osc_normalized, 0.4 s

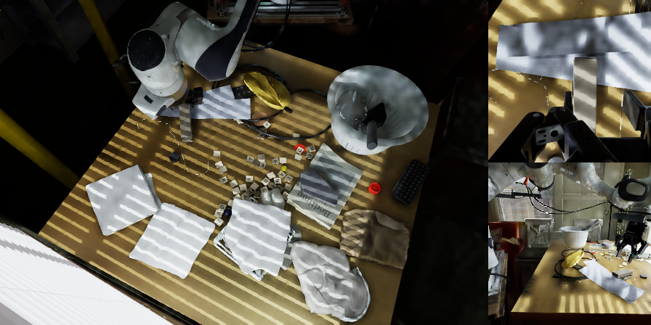R 589 -337 110, -36 0 -93, -10 99 3, 56. Camera 1143 -170 834, -45 1 -89, 1 100 0

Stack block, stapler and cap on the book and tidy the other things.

[0.000, -0.002, 0.002, 0.005, -0.006, -0.004, -0.28]
